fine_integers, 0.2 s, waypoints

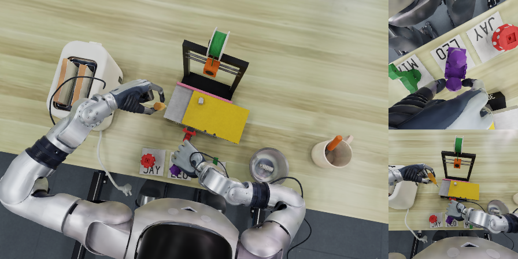R 164 34 82, -4 6 -100, 44 90 3, 23, tips -4 77 133, -2 114 132, -11 81 86, -26 81 86, -39 85 77. L 277 117 229, -22 -81 -55, 97 -24 -3, 18, tips 4 81 132, 2 114 133, 12 82 88, 27 82 88, 40 86 80. Camera 132 14 819, 17 1 -98, 19 -98 2
16444,3384,8231,-6941,-30066,-742,2290,-440,7749,13329,-223,11408,13214,-1144,8064,8635,-2635,8144,8576,-3928,8484,7670,27725,11715,22888,18388,14695,-10252,1790,384,8113,13158,199,11356,13294,1171,8180,8808,2680,8204,8816,4013,8588,7951

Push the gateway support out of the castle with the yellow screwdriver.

16444,3384,8231,-6941,-30066,-742,0,-425,7707,13347,-225,11394,13211,-1146,8063,8639,-2635,8144,8576,-3928,8484,7669,28223,11931,23582,18232,14608,-10091,0,379,8092,13168,198,11364,13296,1170,8180,8808,2681,8204,8820,4013,8588,7951
